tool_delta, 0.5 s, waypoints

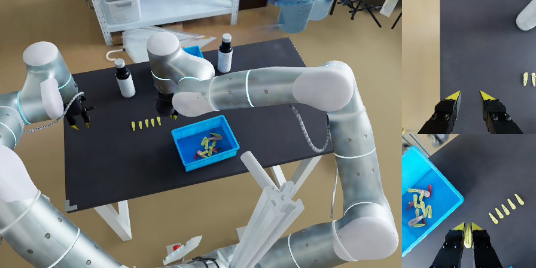R -107 988 716, 2 100 1, -92 1 39, 9. L -466 990 668, 0 100 -1, 97 0 25, 33. Camera 1091, 0 85 53, 100 0 0

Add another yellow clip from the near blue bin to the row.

R489554571498501422494 L500501500500500500501
